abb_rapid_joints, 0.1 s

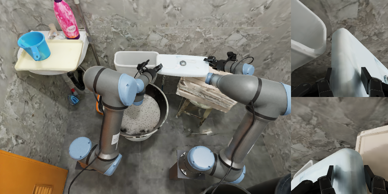R joints -104 -122 -105 3 134 28, 687 -427 782, 67 55 -50, -6 -64 -77, 49. L joints -108 -125 -118 43 83 -53, 614 -76 777, 85 -41 -34, -1 -64 77, 48. Camera -179 -32 1666, 51 3 -86, 7 -100 1
T_ROB_R: MoveAbsJ [-104.2,-121.8,-105.4,3.0,134.1,27.6], vmax, fine, tool0;
T_ROB_R: g_MoveTo 49.5;
T_ROB_L: MoveAbsJ [-108.3,-124.6,-118.1,42.7,83.0,-52.8], vmax, fine, tool0;
T_ROB_L: g_MoveTo 47.6;

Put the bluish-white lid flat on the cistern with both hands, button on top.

T_ROB_R: MoveAbsJ [-102.4,-122.2,-105.6,4.1,132.9,29.0], vmax, fine, tool0;
T_ROB_R: g_MoveTo 11.7;
T_ROB_L: MoveAbsJ [-106.5,-124.2,-119.0,42.8,81.2,-52.3], vmax, fine, tool0;
T_ROB_L: g_MoveTo 9.0;
